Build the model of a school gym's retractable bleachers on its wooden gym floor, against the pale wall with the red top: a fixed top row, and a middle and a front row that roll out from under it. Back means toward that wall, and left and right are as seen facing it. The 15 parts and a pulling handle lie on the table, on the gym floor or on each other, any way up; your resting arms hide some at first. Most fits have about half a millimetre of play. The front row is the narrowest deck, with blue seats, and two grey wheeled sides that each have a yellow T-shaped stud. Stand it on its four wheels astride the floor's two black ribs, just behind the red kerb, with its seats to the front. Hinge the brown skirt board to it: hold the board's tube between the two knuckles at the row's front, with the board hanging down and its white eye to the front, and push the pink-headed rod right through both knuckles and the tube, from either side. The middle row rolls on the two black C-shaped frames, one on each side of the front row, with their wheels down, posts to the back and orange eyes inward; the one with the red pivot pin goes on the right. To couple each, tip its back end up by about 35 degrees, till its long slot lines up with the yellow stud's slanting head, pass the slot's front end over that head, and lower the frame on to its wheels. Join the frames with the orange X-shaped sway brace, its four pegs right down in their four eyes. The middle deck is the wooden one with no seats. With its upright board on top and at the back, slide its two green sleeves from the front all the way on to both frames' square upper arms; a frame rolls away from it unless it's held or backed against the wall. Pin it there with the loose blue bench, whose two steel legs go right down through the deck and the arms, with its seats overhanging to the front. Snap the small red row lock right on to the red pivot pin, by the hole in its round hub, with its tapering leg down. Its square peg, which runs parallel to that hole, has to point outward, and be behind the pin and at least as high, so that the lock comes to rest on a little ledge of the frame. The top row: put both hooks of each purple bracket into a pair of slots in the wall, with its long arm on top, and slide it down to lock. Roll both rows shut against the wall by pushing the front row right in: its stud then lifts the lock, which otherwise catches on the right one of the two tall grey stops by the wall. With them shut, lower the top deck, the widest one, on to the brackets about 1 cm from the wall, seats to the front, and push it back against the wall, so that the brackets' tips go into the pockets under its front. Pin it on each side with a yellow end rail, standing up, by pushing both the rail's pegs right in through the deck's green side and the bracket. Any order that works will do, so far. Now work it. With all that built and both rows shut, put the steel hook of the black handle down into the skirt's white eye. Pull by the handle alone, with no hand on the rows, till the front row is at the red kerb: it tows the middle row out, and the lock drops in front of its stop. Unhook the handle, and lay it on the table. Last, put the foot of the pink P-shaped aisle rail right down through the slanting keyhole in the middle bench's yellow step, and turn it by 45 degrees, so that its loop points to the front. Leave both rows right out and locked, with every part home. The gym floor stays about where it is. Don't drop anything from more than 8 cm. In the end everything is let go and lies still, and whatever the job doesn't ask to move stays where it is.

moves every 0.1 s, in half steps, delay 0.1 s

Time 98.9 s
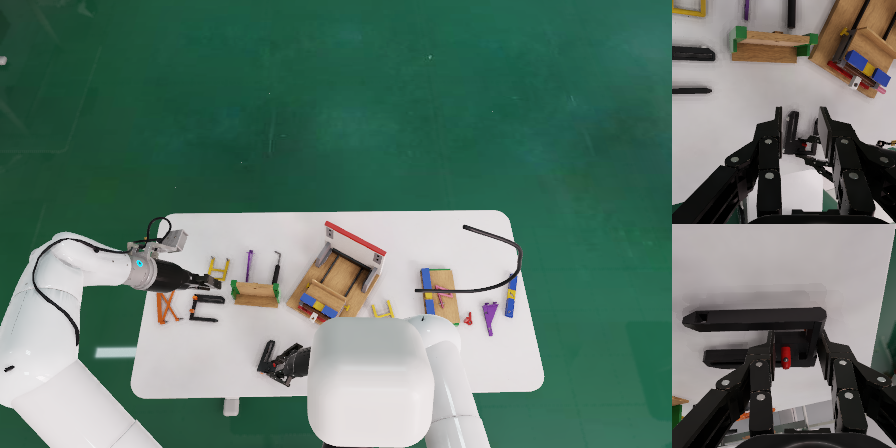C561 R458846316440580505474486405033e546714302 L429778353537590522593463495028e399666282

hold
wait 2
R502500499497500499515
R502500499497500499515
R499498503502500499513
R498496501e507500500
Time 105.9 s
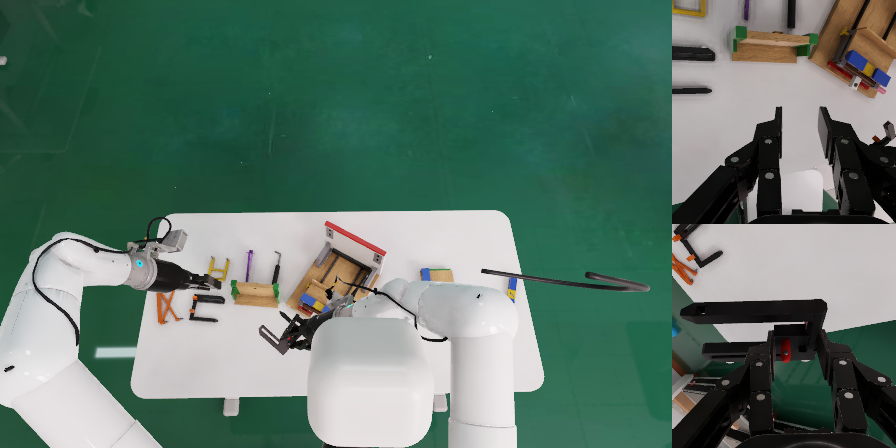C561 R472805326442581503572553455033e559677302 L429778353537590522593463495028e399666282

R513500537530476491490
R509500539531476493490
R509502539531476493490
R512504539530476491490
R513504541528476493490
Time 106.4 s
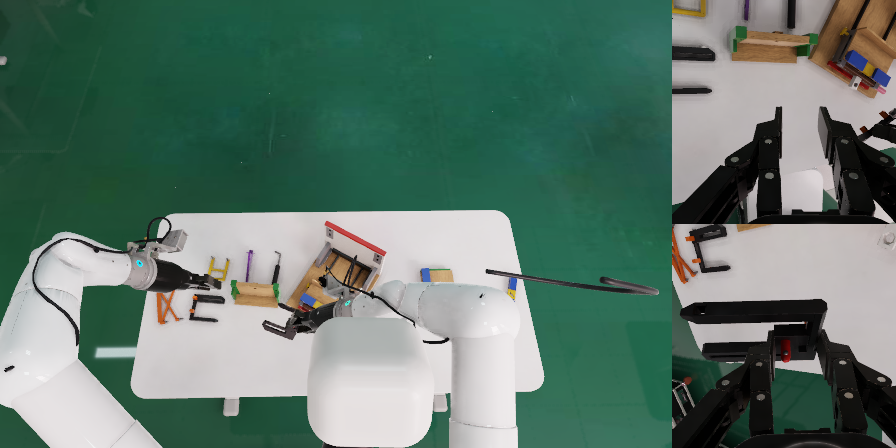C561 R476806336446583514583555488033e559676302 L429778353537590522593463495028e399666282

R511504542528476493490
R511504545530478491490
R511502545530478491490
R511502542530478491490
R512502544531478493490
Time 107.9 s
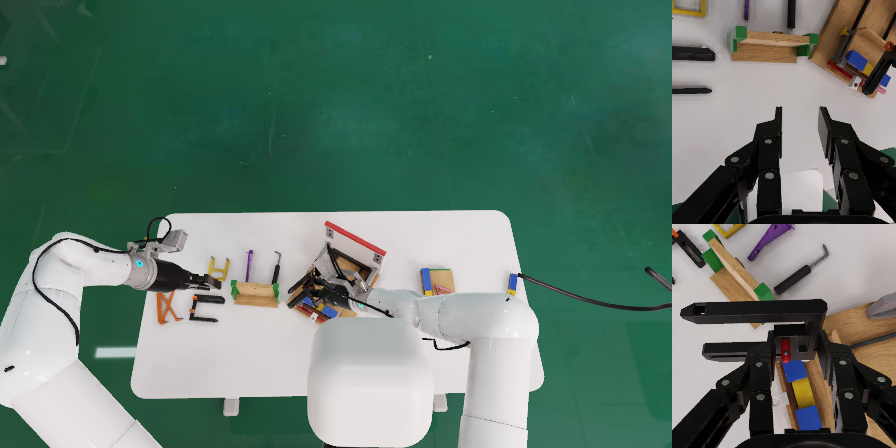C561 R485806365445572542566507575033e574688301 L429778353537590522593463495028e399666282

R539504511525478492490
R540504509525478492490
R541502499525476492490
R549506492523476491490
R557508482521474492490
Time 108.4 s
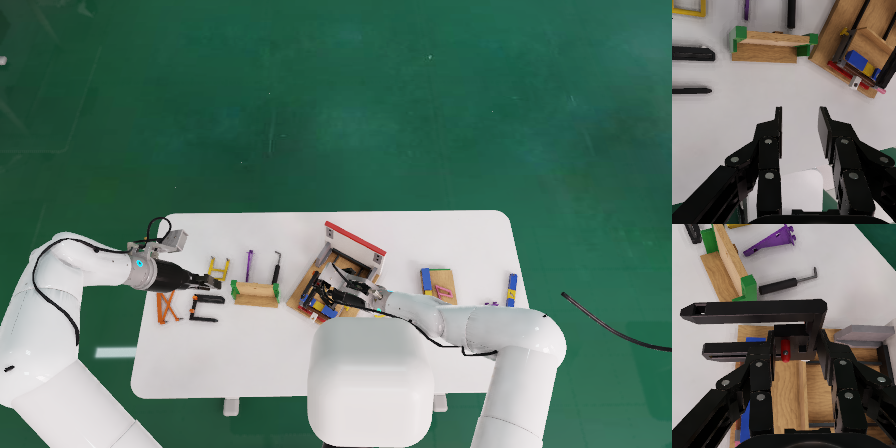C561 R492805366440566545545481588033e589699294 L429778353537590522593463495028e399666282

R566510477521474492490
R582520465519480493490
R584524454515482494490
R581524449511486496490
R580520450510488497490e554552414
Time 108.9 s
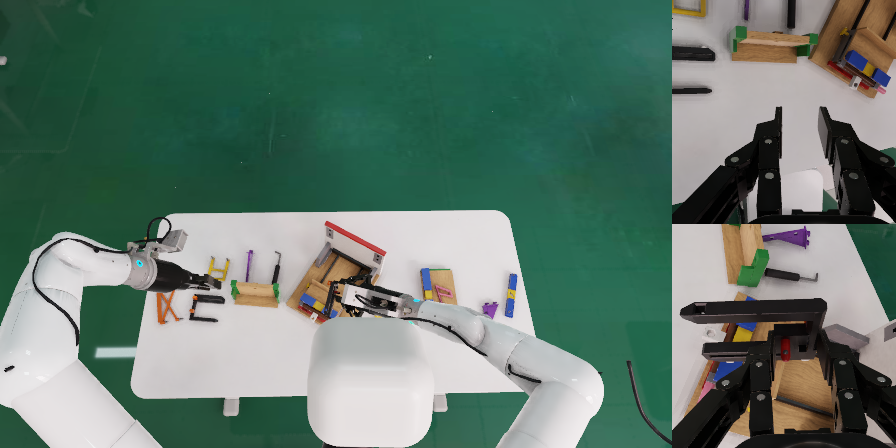C561 R507803358432560543520459589033e609716276 L429778353537590522593463495028e399666282

R578522451508492498490
R580528455509494495490
R576536471507502496490
R572538492508510498490
R556546516506518499490
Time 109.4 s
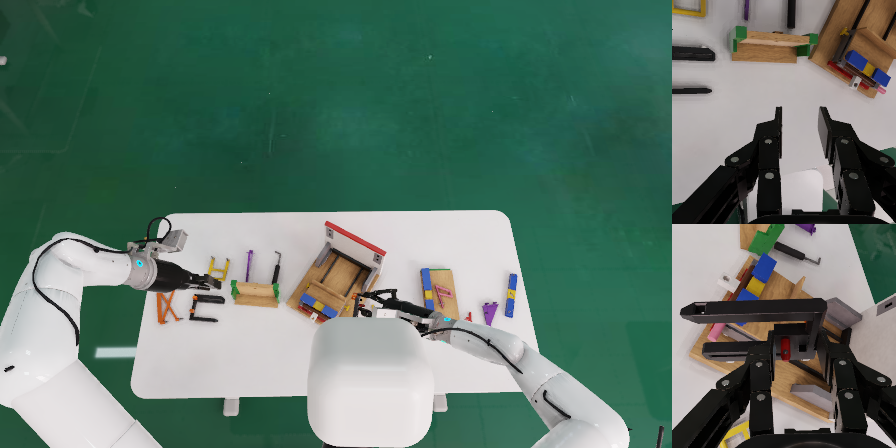C561 R522807353432557547516449584033e616724262 L429778353537590522593463495028e399666282

R541554534503526498490
R517554541504526500490
R497550534505520501490
R490538518503512501490
R484530512503510501490
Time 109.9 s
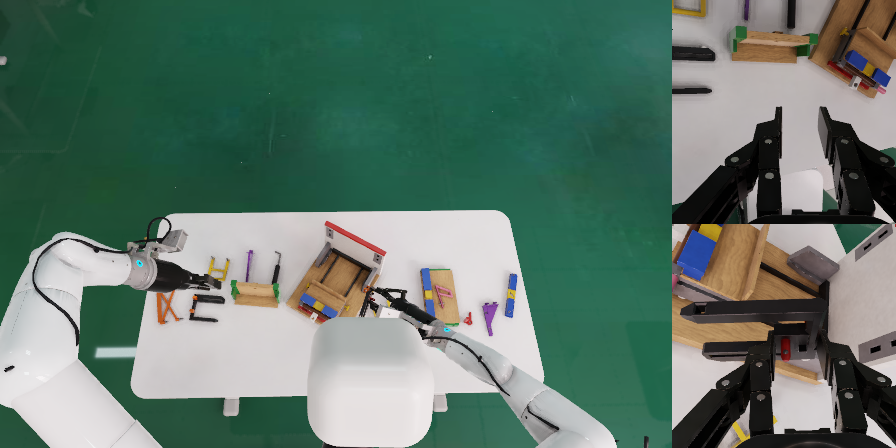C561 R528819362443555561532446578033e613732258 L429778353537590522593463495028e399666282

R482526513505510501490
R476526507504508502490
R484520500
R487512501501504502490
R491510505503506501490
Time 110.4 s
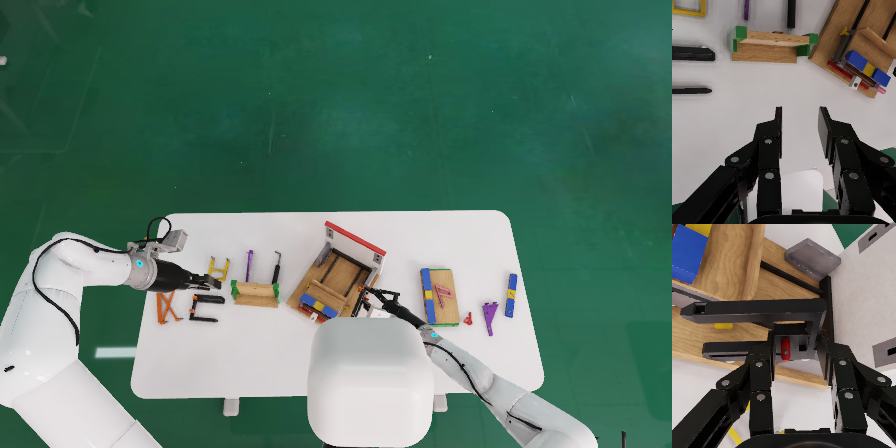C561 R525823365447553566537444574033e609739258 L429778353537590522593463495028e399666282

R487514501503506501490
R484512500504504502490
R488506500
R490514494500502500490e492512498
R490512499500504500490
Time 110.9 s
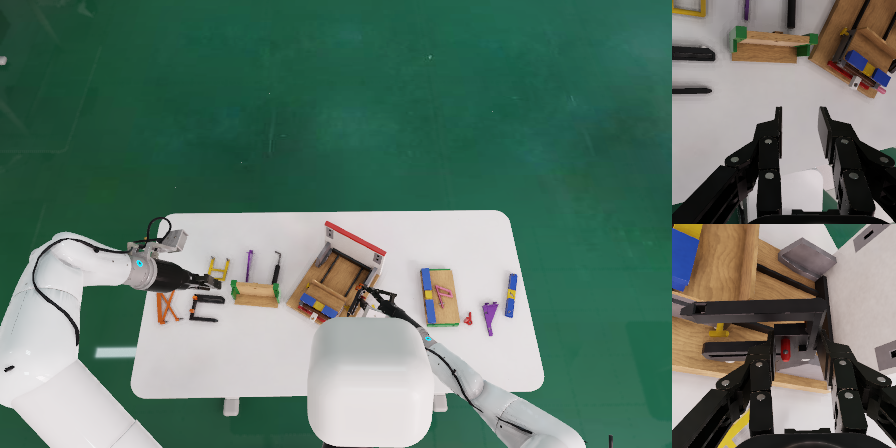C561 R523826365449551569540443571033e606743257 L429778353537590522593463495028e399666282

R489504504
R493498504
R498500501
hold
hold
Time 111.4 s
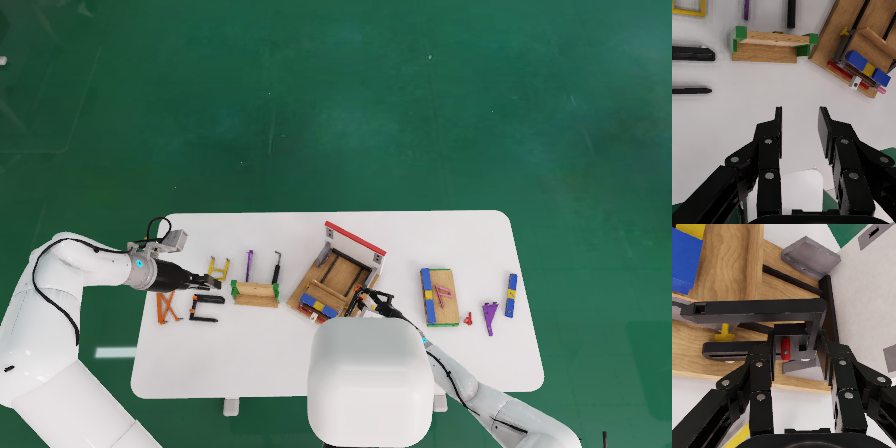C561 R521827366450551570542443571033e605744257 L429778353537590522593463495028e399666282

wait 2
R496496500503502501490
R494494501
R492496498
R497498499
R499498503
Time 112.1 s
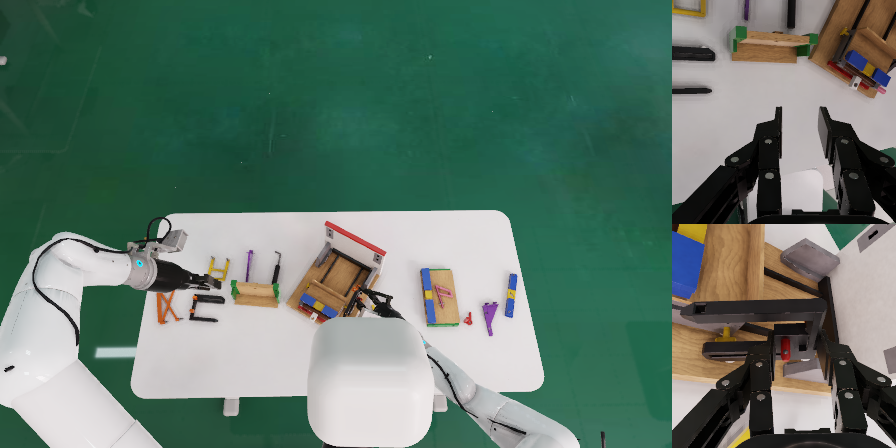C561 R521826365450550571542442570033e605744257 L429778353537590522593463495028e399666282

R498498504
hold
R498500501
R500500504
R499502505
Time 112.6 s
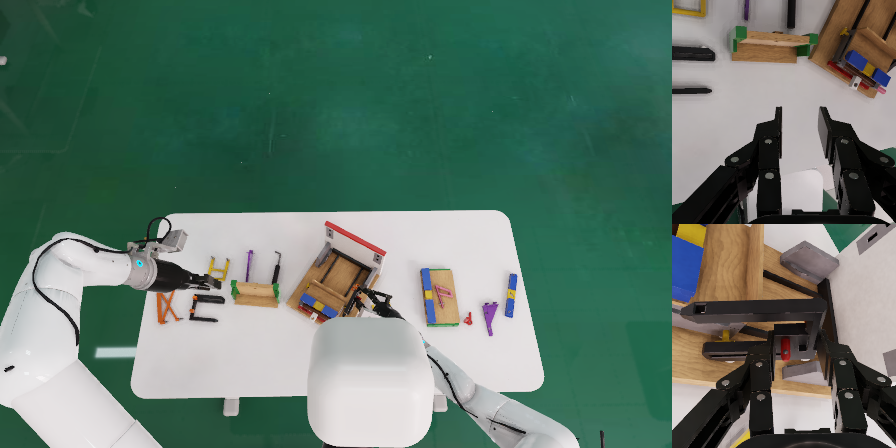C561 R520826366450550571542442570033e604744258 L429778353537590522593463495028e399666282

R496502505
R494500501
R491498505
R491500508
R489498509
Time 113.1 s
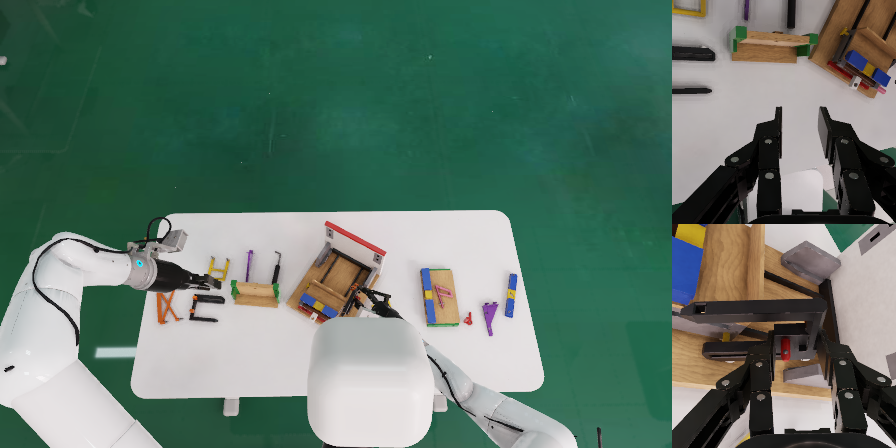C561 R519827367450550571542442570033e603745259 L429778353537590522593463495028e399666282

R491498508
R491498508
R491498508
R494498506
R498498504
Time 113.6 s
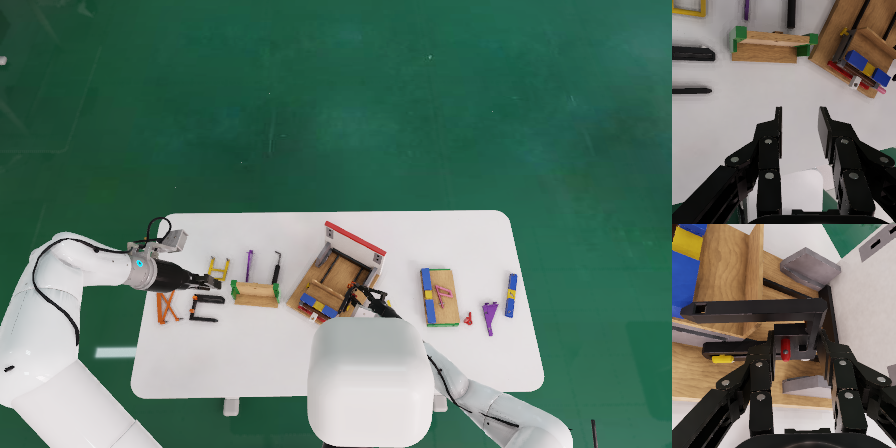C561 R517827368450550571542442570033e602744261 L429778353537590522593463495028e399666282

R500500500
hold
hold
hold
hold
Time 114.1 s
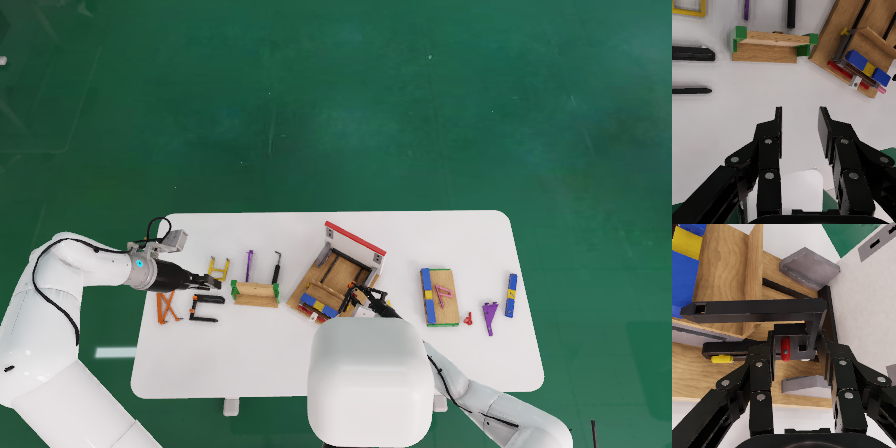C561 R517827368450549571542442570033e602744261 L429778353537590522593463495028e399666282

R501502502495500503490
R503504505491500505490
R501504506490498506490
R501504506490498506490
R501502506490500506490
R500502507490500506490
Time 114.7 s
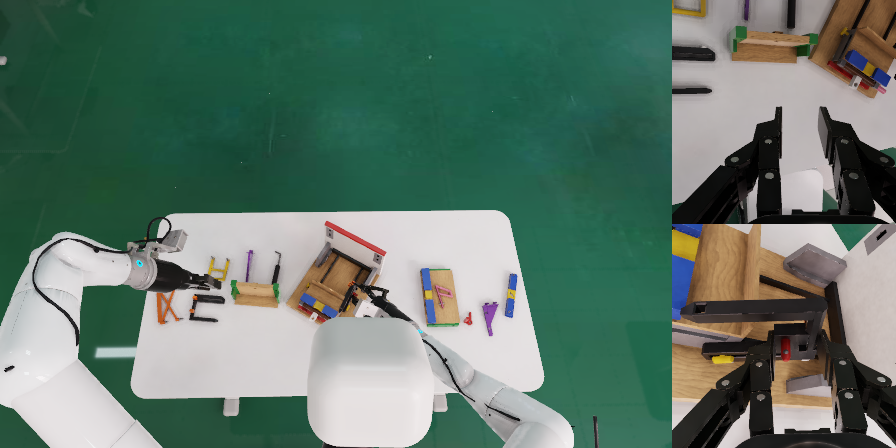C561 R518828369447553566545452575033e602742264 L429778353537590522593463495028e399666282

R500502507491500505490
R501502506491500505490
R501502506490500506490
R501502506490500506490
R502500508491500505490
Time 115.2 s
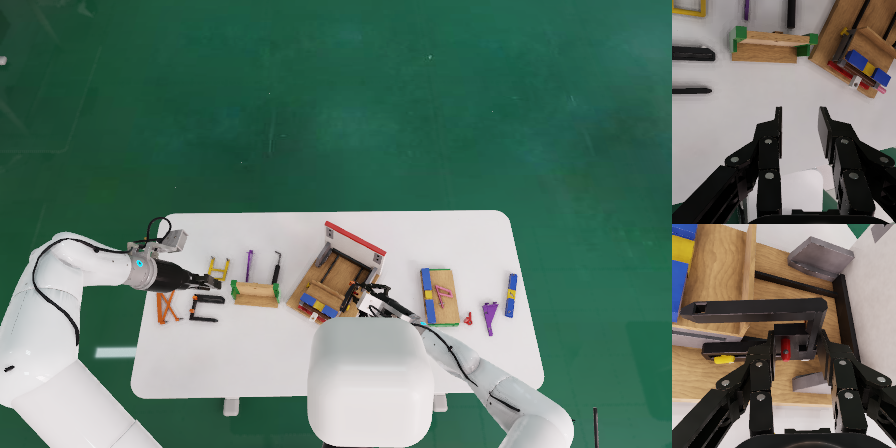C561 R518829370444556561547461579033e601740267 L429778353537590522593463495028e399666282

R502500508491500505490
R502502508491500505490
R502502508490500506490
R501502506490500506490
R501500506491500505490
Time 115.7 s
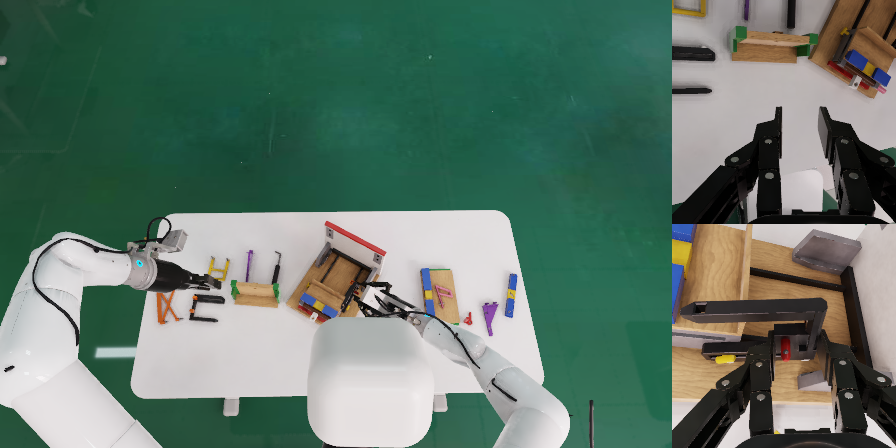C561 R519831371441559556549470582033e599739271 L429778353537590522593463495028e399666282

R500502504492500507490
R499502505492500507490
R498504504490500506490
R497504502490500506490
R497502502491500505490
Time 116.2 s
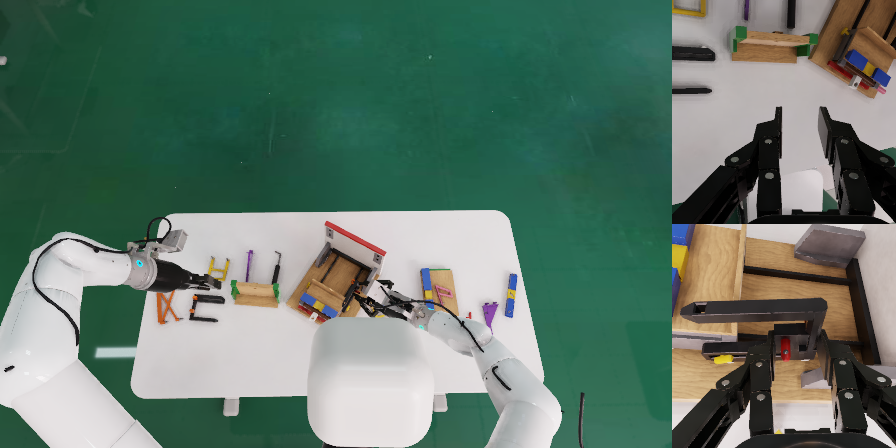C561 R519832371438560551550480584033e596739274 L429778353537590522593463495028e399666282

R497502502491500505490
R497504502491500505490
R498504504491500505490
R493504497491500505490
R490504492493498504490
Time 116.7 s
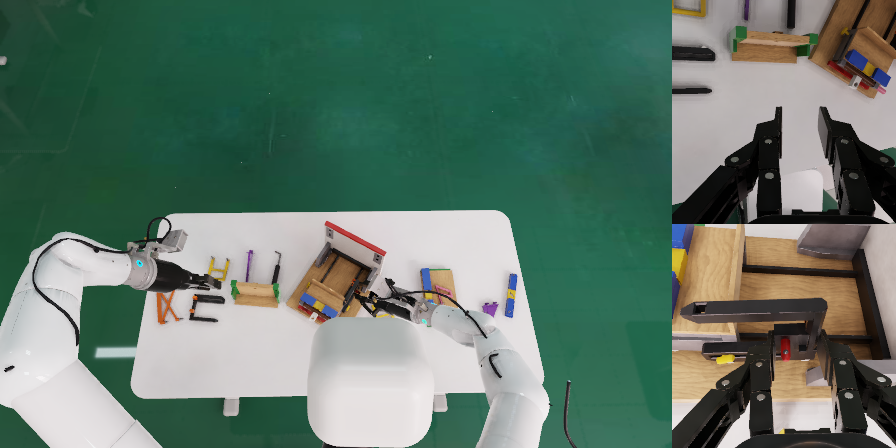C561 R519833371436561547552489585033e591739278 L429778353537590522593463495028e399666282

R491504489495498503490
R491504489495500503490
R493504488495500503490
R492506484
R496504489
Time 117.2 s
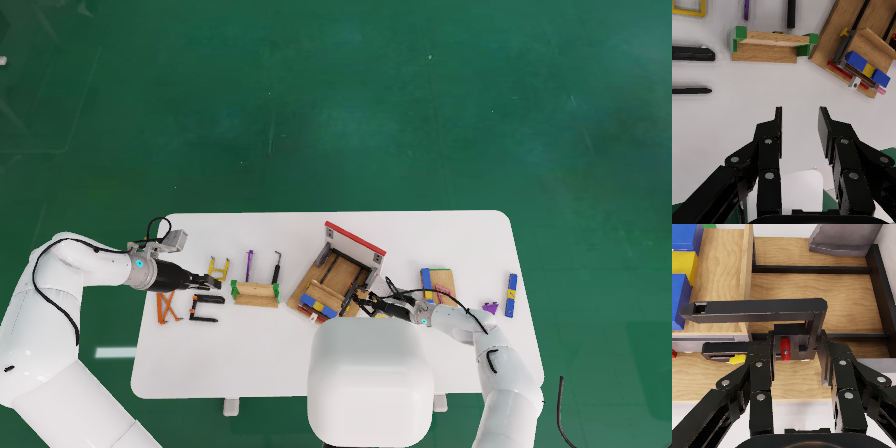C561 R517834369434561544552494585033e590739279 L429778353537590522593463495028e399666282

R495506487497500502490
R492506484
R496504489
R497504490
R499504494
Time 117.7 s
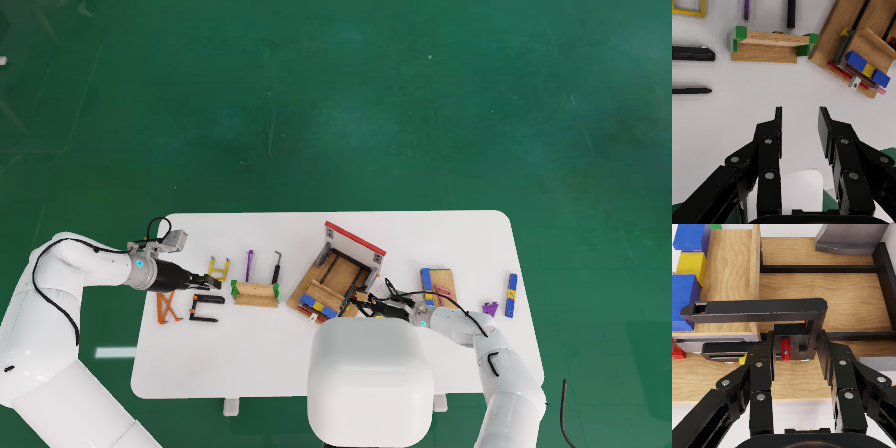C561 R516834367434561544552495585033e591739278 L429778353537590522593463495028e399666282

R500504496
R500504496
R500504496
R500504496
R501504497
R501504497
R501504497
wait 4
R501502497500500500514 L500502500498492497500
R501502497500500500506 L497506499497484490500
L492512498494476485500
R504498502 L487520498491470482500
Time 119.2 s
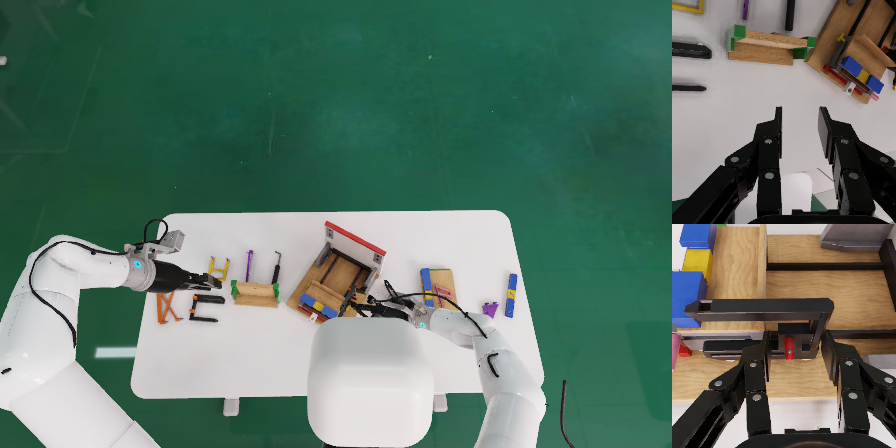C561 R516835366433561543551496586039e592739278 L429779354540588524590458505028e397668281

R512486497 L486526497492468479500
R523478491 L485528495492466479500
R540470485 L485530495492464479500
R551466484 L486530497492466479500
R560460487497508502500 L484532496492466479500
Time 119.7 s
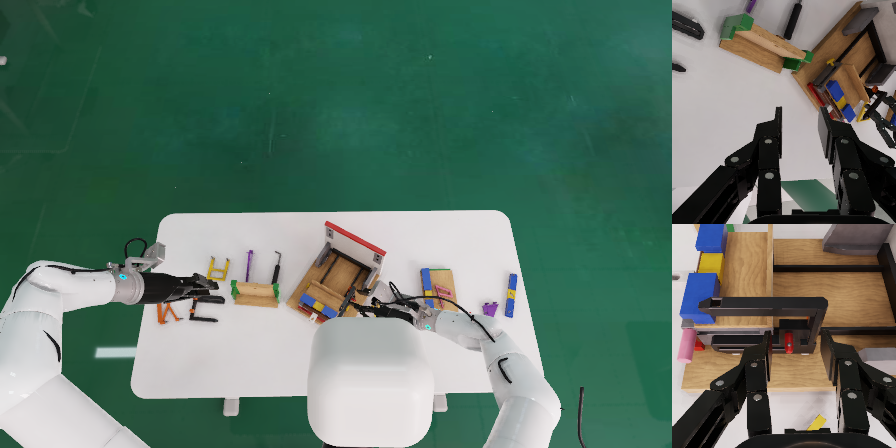C561 R520829362433560542551496586038e599736274 L426785354548582531575443534028e390675276

R566458493491516508500 L481534495492466479500
R570456496492516507500 L481536495492466479500
R569456491494512506500 L478538494489466478500
R568454492494512506500 L480538493489466478500
R567450495494512506500 L479540492490466480500
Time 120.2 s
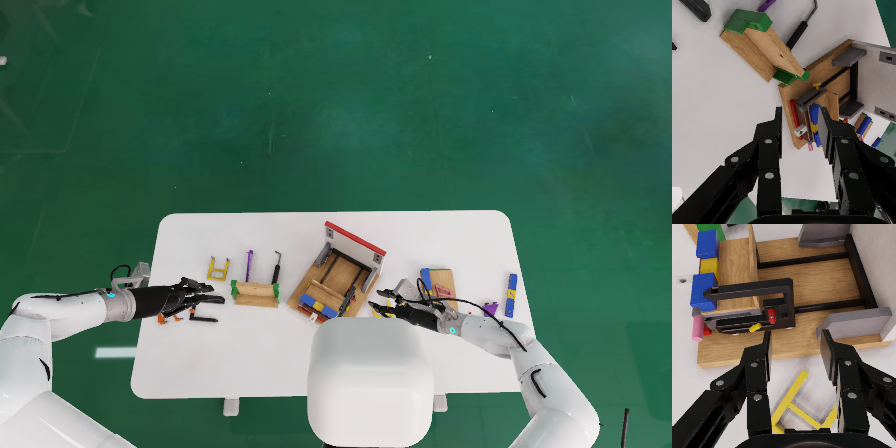C561 R534819359434559545560506580038e610728267 L422793354552575541550435557028e383684270

R566448493494512506500 L479540492492466479500
R568450492494512506500 L478540494492466479500
R567452491494510506500 L476544491490466480500
R565452492495510508500 L478544490490466480500
R565450496497512507500 L478544490489466478500
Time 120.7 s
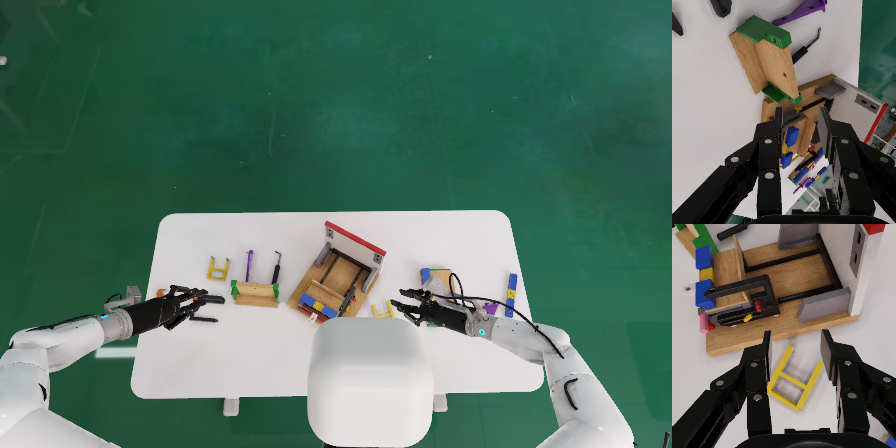C561 R549807356434558548566515574038e618720261 L417801354551568552518432571028e380693264

R567452495494512506500 L477544488489466478500
R543468498497508502500 L484532489493480488500
R542468500499508503500 L486534488493480488500
R548460490496508505500 L484532496492472484500
R565452492494512506500 L478546487489468481500
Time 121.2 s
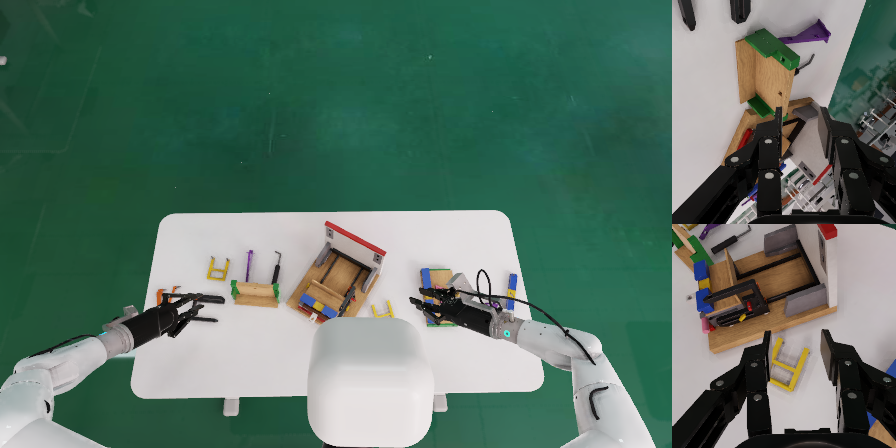C561 R560799354435558550571521568038e622715256 L413808354548564560489436576028e378700261

R566450493495512508500 L478546487490466480500
R565452492495512508500 L480548486490466480500e496534481
R561450494494512506500 L481550483488468479500
R561448494494512506500 L480550482488468479500
R563450493495512508500 L483548487489468478500
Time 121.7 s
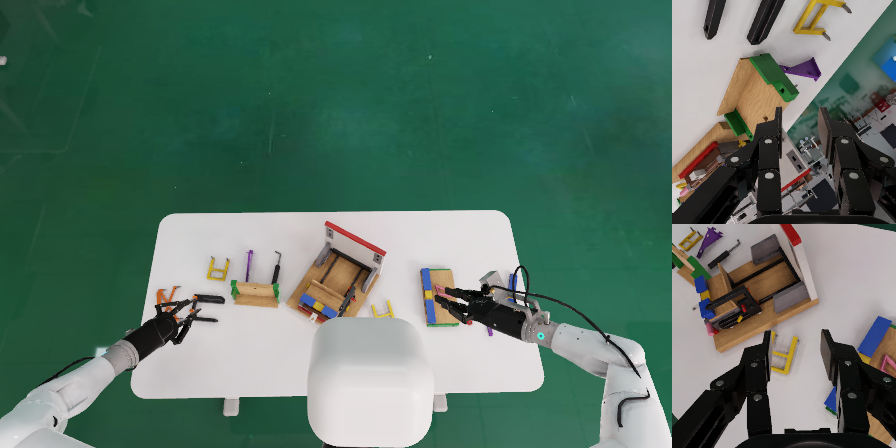C561 R577786351437557553576530558038e625709251 L406818354539560570452448571028e378708257

R552460494495512508500 L487546487489468478500
R536466497495512508500 L487546487490468480500
R518480499498508504500 L488546488489468478500
R509492499 L487546487489468478500
R503496501 L489542490489468478500
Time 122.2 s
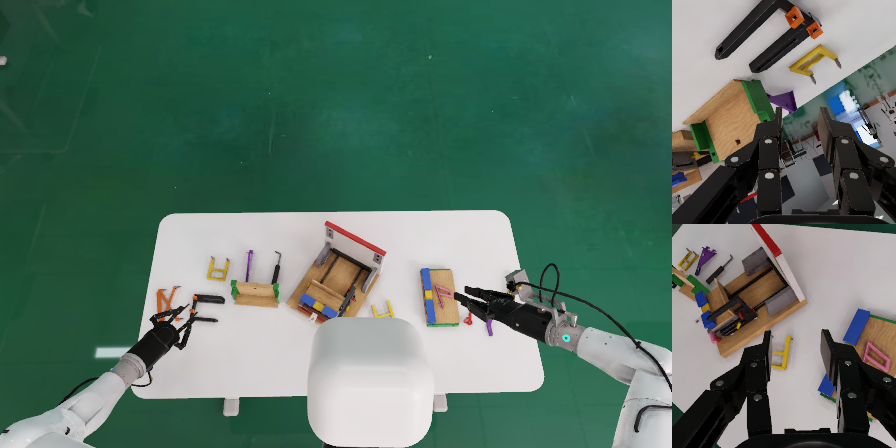C561 R583781350438556555578534552038e626706249 L401826353529558576427462557028e379714256

L491542489489468478500
L490538492490468480500
L492536491490470480500
L498524492495482487500
L499520494496484489500
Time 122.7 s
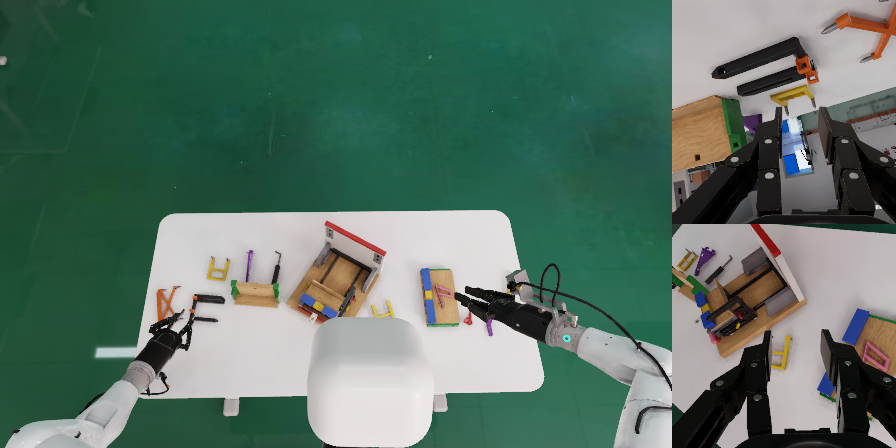C561 R583781350439556556578535552038e626706249 L398834352518560578410479538028e380718256

L498518497495480487500
L500520496495482487500
L502514496497488490500
L501512497497486490500
L499514498495480487500
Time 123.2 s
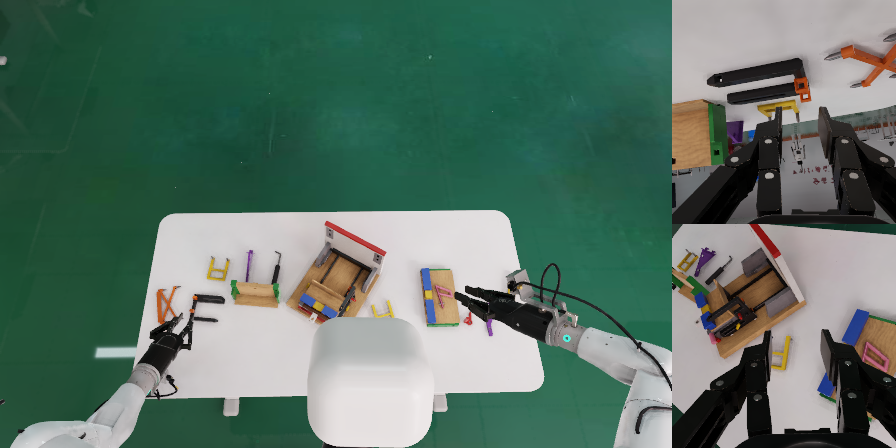C561 R583781350439556556578535552038e627706249 L396837352512561578403489524028e380720256

L501516497494480485500
L502510499495482487500
L500506500496482489500
L503502501499490494500
L504500502
